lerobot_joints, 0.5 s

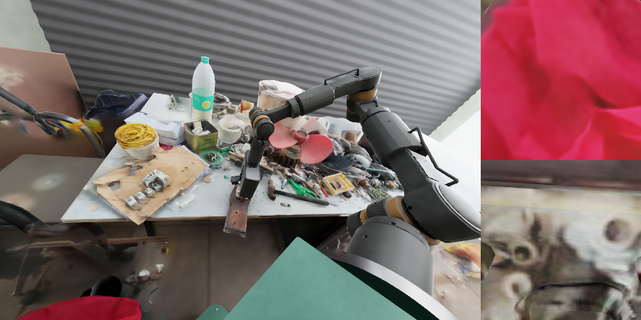R joints 31 44 140 109 -90 58 14, 403 -379 31, 0 0 -100, 72 -70 0, 57. L joints -84 -90 104 -102 18 46 -23, 470 419 -344, 58 0 -81, 4 -100 3, 72. Base. Head -42 45. Camera 178 -33 511, 49 -61 -63, -65 -73 20
{"right_j1.pos": 31.4, "right_j2.pos": 43.9, "right_j3.pos": 139.6, "right_j4.pos": 109.3, "right_j5.pos": -90.3, "right_j6.pos": 58.5, "right_j7.pos": 13.9, "right_grip.pos": 79, "left_j1.pos": -84.3, "left_j2.pos": -90.5, "left_j3.pos": 104.4, "left_j4.pos": -101.7, "left_j5.pos": 17.9, "left_j6.pos": 45.5, "left_j7.pos": -22.8, "left_grip.pos": 100, "forward.pos": 0.0, "left.pos": 0.0, "turn_left.pos": 0.0, "pan.pos": -42.4, "tilt.pos": 44.7}

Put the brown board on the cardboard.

{"right_j1.pos": 33.7, "right_j2.pos": 44.1, "right_j3.pos": 139.8, "right_j4.pos": 109.7, "right_j5.pos": -87.8, "right_j6.pos": 60.2, "right_j7.pos": 21.1, "right_grip.pos": 22, "left_j1.pos": -84.3, "left_j2.pos": -90.5, "left_j3.pos": 104.4, "left_j4.pos": -101.7, "left_j5.pos": 17.9, "left_j6.pos": 45.5, "left_j7.pos": -22.8, "left_grip.pos": 100, "forward.pos": -0.1, "left.pos": 0.0, "turn_left.pos": 0.0, "pan.pos": -42.3, "tilt.pos": 44.6}
